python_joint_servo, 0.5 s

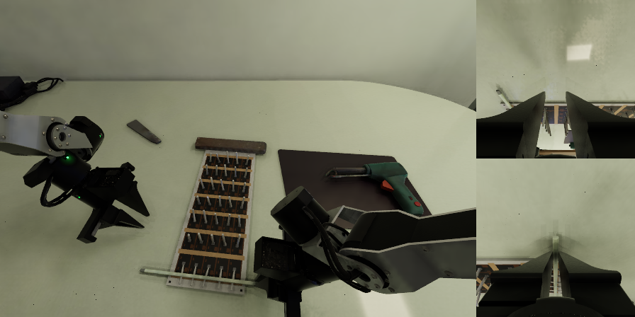R joints 48 92 30 -2 -17 -32, 157 -42 18, 5 49 -87, -99 11 0, 6. L joints 0 104 53 -42 30 96, 273 199 37, -5 -50 -86, 99 -11 0, 26. Camera 30 1 476, 69 -1 -72, 0 -100 1
right.servo_j([0.837, 1.603, 0.515, -0.040, -0.292, -0.555])
right.gripper.move(0.006)
left.servo_j([-0.009, 1.821, 0.930, -0.729, 0.523, 1.667])
left.gripper.move(0.026)

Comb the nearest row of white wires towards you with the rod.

right.servo_j([0.661, 1.585, 0.741, -0.319, -0.363, -0.730])
right.gripper.move(0.000)
left.gripper.move(0.025)
